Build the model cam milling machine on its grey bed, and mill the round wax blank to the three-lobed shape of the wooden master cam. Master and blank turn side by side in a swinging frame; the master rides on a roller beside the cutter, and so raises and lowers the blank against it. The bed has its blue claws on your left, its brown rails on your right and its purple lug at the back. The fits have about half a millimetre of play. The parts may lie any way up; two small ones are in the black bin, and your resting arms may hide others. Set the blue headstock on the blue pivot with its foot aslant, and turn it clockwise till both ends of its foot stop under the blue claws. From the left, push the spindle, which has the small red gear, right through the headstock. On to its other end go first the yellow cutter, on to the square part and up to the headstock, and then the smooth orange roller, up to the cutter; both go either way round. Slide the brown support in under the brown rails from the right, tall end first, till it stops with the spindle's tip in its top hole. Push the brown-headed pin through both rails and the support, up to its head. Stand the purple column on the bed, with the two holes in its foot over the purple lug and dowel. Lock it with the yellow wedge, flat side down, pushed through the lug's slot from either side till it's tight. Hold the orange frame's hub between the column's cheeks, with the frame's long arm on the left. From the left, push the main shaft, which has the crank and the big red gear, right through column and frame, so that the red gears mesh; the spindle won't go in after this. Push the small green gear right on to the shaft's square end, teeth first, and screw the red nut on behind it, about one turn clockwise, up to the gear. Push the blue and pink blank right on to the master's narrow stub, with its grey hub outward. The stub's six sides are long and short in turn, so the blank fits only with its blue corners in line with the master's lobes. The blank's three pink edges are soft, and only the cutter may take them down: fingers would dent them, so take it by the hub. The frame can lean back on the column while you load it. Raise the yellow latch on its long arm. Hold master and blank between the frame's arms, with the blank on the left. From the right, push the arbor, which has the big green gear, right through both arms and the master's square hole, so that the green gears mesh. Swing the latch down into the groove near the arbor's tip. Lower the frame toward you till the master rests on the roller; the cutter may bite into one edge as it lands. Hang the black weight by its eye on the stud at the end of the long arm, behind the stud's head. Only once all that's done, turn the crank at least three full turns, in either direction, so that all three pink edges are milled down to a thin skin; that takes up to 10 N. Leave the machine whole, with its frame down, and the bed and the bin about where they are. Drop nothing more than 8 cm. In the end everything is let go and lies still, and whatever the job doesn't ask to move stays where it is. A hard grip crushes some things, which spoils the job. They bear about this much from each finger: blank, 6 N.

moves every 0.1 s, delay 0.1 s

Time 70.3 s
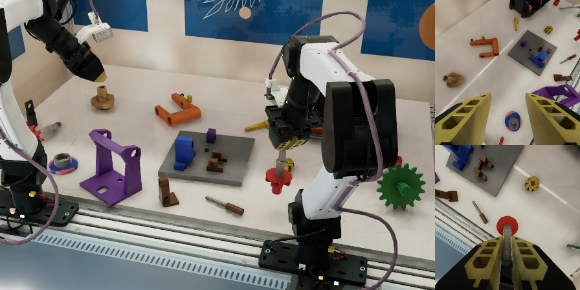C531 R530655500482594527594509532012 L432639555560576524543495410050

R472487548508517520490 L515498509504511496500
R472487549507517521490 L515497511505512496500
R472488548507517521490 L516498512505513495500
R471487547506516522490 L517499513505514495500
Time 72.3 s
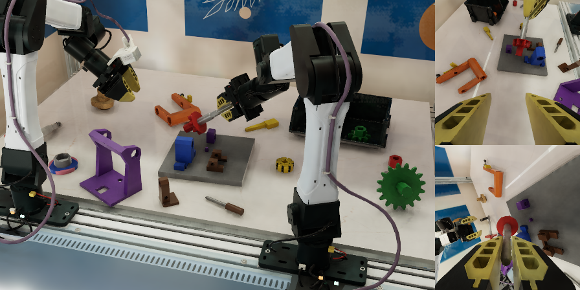C531 R498659550437562547542578454012 L449657565575565490491495401050

R471504518496504526490 L520510504502511490500
R477502512498501519490 L516505503502509491500
R478502509498500518490 L513503501501507492500
R479500507498500517490 L512502501500507492500
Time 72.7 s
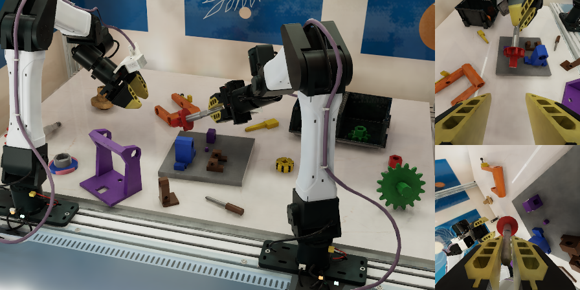C531 R492662555429553547523580445012 L453661566577561484482496402050

R480502506498499517490 L511503500500506493500
R482504504498499515490 L511502499500506494500
R484503503498499514490 L510500498500505494500
R485502503498498513490 L510499499500504494500
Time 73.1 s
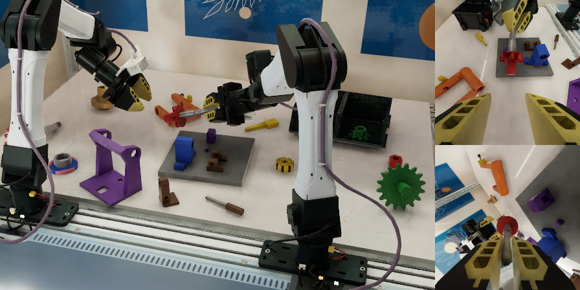C531 R488663558424545547509578439012 L454663566578559481477498403050

R487501504498498513490 L510496499500502494500
R489500505498498512490 L510494498500501495500
R491498505500498510490 L509493497499501495500
R492495504502498508490 L507494495498501496500
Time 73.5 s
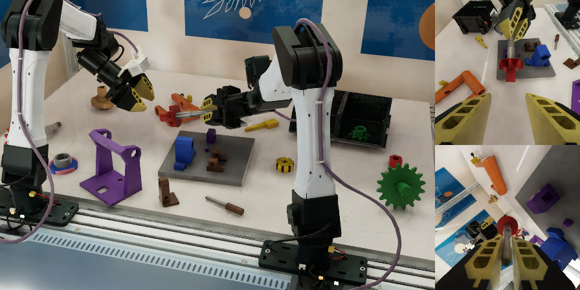C531 R486665559421541544501574433012 L456663567579558481476501403050

R493492504504498505490 L505494495497500497500
R494492503505498504490 L504494495497500497500
R495493503506497503490 L504494495497500497500
R495493503506497503490 L504494495497500497500
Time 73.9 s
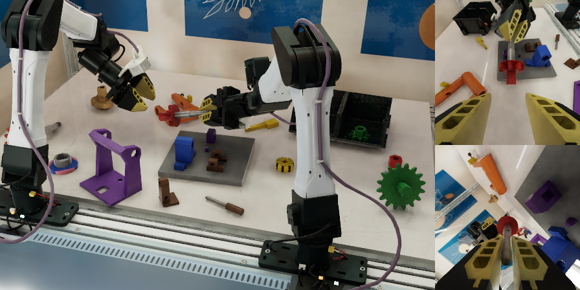C531 R486665559420540544499573431012 L456663567580557481476501403050

R495494503506497503490 L504495495497500497500
R496494503506498502490 L502496496
R497496502505498502490 L501497497
R498496501504499501490 L499499497
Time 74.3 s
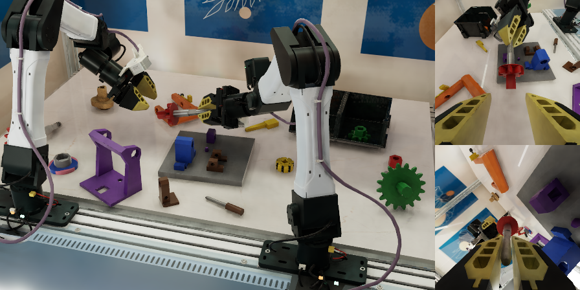C531 R485664560418537544498575434012 L457662566581555480476501403050

L499500498
L499500498
R500503499 L499500498
R500504498 L499500498
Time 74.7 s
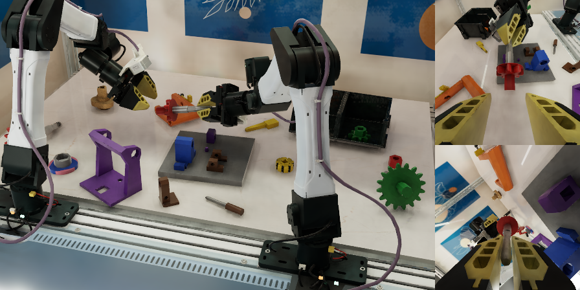C531 R485663561418535545498577436012 L458662566581554480476500403050

R500504498 L499500498
R500504498 L499500498
R500503498
R500503498
R500503498
R500503498
R500503499
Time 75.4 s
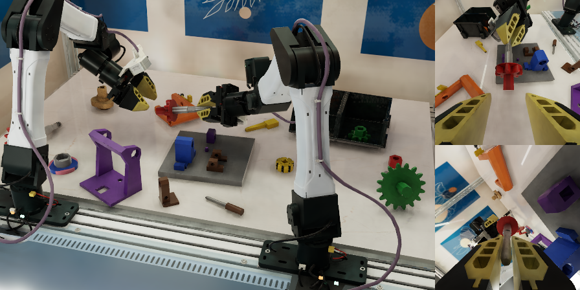C531 R485663561418535545498577436012 L457662565581554479476499403050

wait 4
L503502499
L506505498499501501500
L510507498498501501500
L513509499498501501500
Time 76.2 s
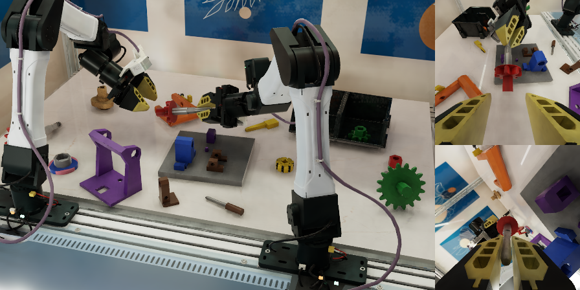C531 R485663560418535545498577436012 L458662564581554478475497403050

L513512500498501501500
L513514502498500501500
L510514504
L509516505
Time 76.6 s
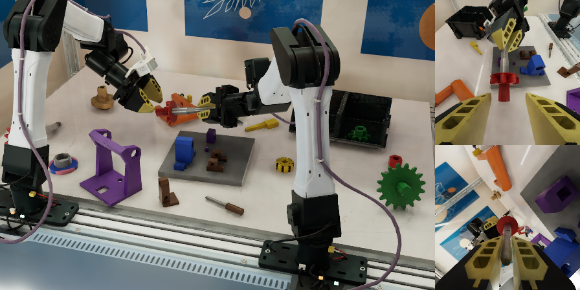C531 R485663560418535545498577436012 L462662562580554475474494404050

L509516505499500501500
L509516505
L508516506
L506516507
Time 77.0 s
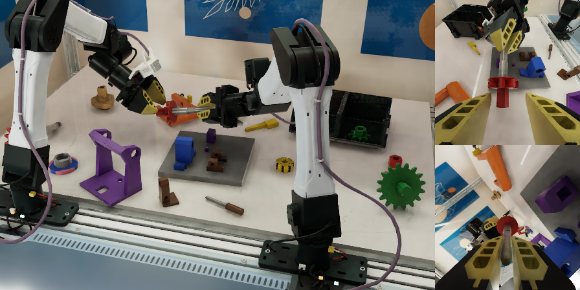C531 R485663560418535545498577436012 L464663561580554474474493404050

L504516508
L504517507
L504517507
L504517506
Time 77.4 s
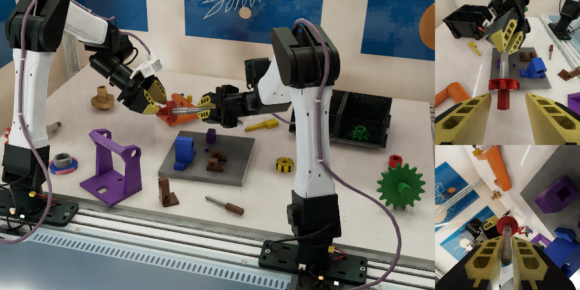C531 R485663560418535545498577436012 L464663561580554475474493404050

L504514505
L503508503
L502504502
L501503501
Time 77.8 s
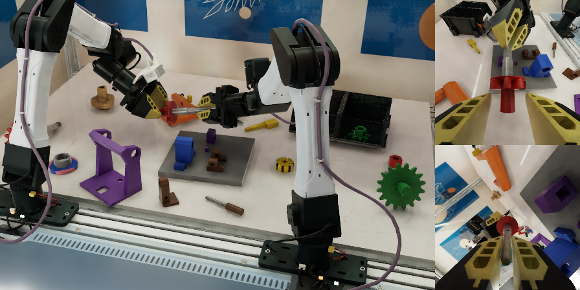C531 R485663560418536545498577436012 L465667562580554474474493404050

L501503500
L502504499
L502504498
L501504499
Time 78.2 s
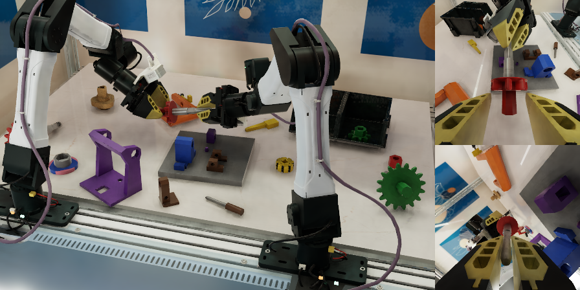C531 R485663560418536545498577436012 L466667562580554475474494404050

L500503500
L500502500
L500502500
L499502500
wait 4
L500500500500500500460
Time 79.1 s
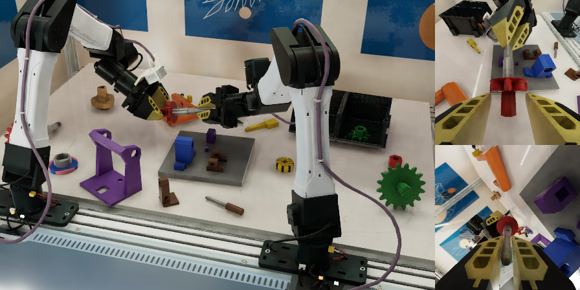C531 R485664560418536545498577436012 L466668562580554475474493404050

L500500500500500500460
L500499500500500500470
L500499499500500500482
L500499499500500500482
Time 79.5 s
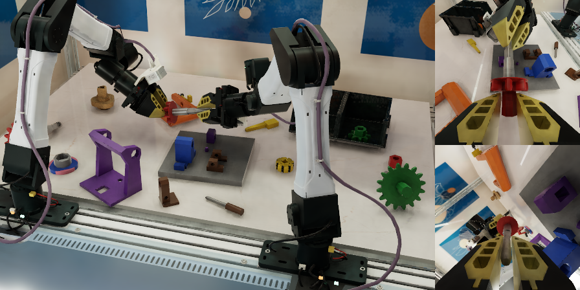C531 R485664560418536545498577436012 L466668563580554475474493404020

L500499499500500500482
R500500500500500500522
R500500500500500500522
R500500500500500500517
L501498500
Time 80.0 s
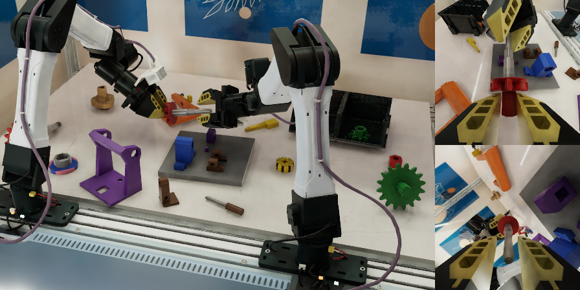C531 R485664560418536545498577436031 L466668562579555475474493404020

L501497500
L501497500
L501497500
L501497500
L501497500
L501497500
L501497500
L501498500
L501498500
L501498500
L501498500
L501498500
L501498500
L501498500
L500498501
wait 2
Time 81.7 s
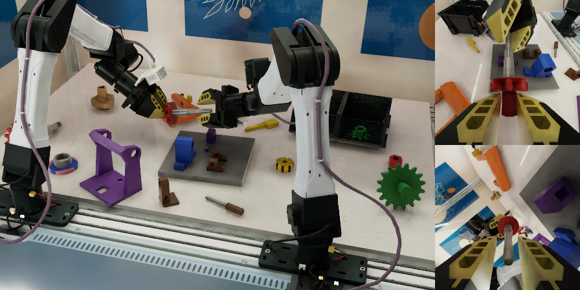C531 R485664560418536545498576436032 L466668562580555474474493404020

R510496490499500500500
R520493479497500499500
R522491476497500499500
R531481478503499496500
R536477481508497494500
R528483483507496495500
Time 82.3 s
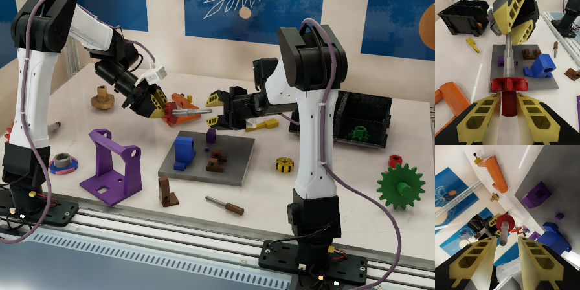C531 R491662556420538546500577436032 L466668562580555474474493404020

R524486487509495491500 L496493503501500501490
R521487490512494488500 L492486505501499503490
R525483493516494484500 L489482504500499504490
R530474498520495482500 L485481504500499505490
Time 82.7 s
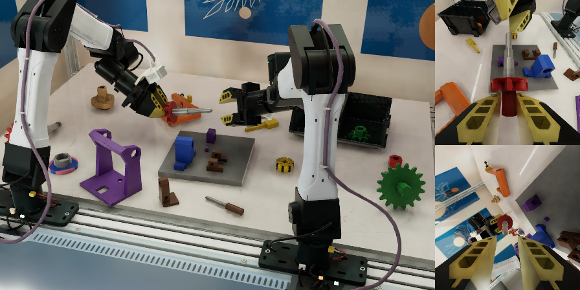C531 R500660555423542548509582443032 L466667562580555474474492404020

R531470500522495481500 L482479499499499506490
R532470501522495479500 L481477495499499507490
R532475497520495478500 L480475491497500508490
R532479493518494478500 L479475489496500509490
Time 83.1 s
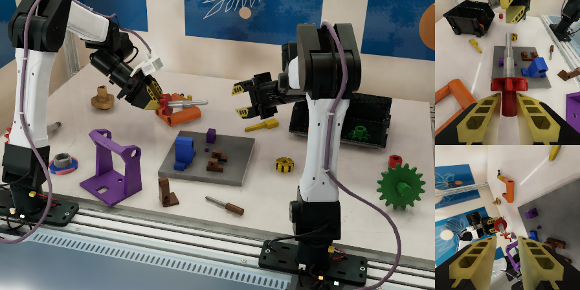C531 R509654556429545554529589463032 L463661563579556474476489404020

R532481489517493477500 L478477487493500510490
R531481487516493477500 L476480484491500511490
R530480486516492477500 L476481482491500511490
R529480484515492477500 L475481481490501511490
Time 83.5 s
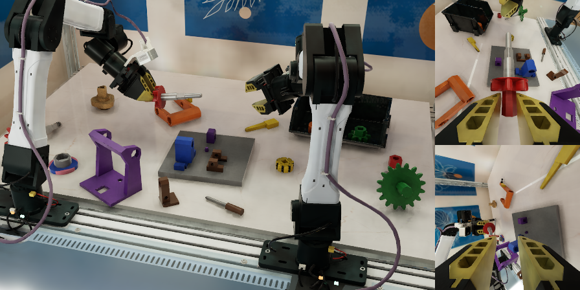C531 R518651554435551556548585479032 L458655561576558470478480405020

R529480482515491477500 L475485481489501511490
R529481480514491476500 L475489481488501511490
R528481478513490476500 L476499480486502512490
R527481477513489476500 L476508481484502512490
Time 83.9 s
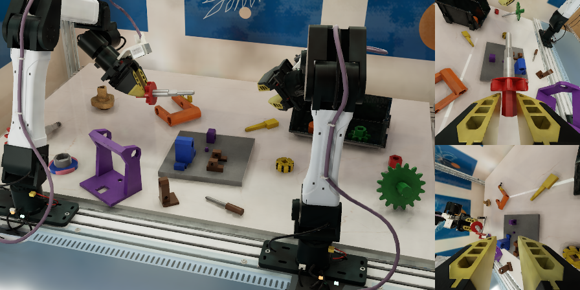C531 R525648551441556558565576493032 L454652558573559466480471406020

R525481475512489476500 L476516478482503512490
R524482473511488476500 L475524476480503512490
R523482471511488476500 L475528475480503512490
R522482470510487477500 L475530474480503511490
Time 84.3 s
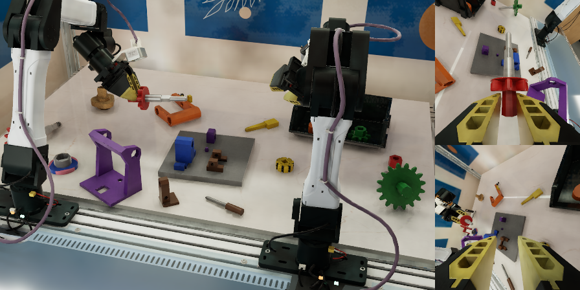C531 R533645546447561559580560509032 L450655555569560460482460410020

R521483467509487477500 L476529474481504511490
R519483466508486477500 L477529474481504510490
R517484464508485477500 L478528474482505510490
R516484463507484477500 L479528473482505509490
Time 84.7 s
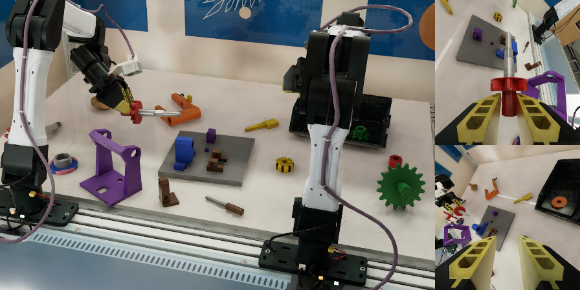C531 R540642539454566559588540524032 L446662551566558453484449415020

R514485462506484478500 L479525473482505509490
R511486463505485480500 L479522473483505508490
R507489468503488484500 L481517477486504507490
R505490471503489486500 L484514478487504506490
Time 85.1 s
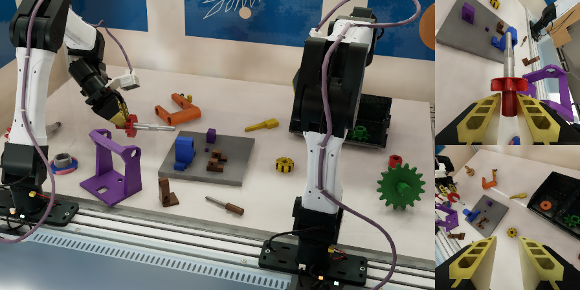C531 R545639531459571558590519539032 L443669548564555446486440421020

R504490474502490488500 L487512480488504506490
R504490475502491489500 L488512481489504505490
R502490480502493493500 L489510483490504505490
R500491483502495495500 L492508485491504505490
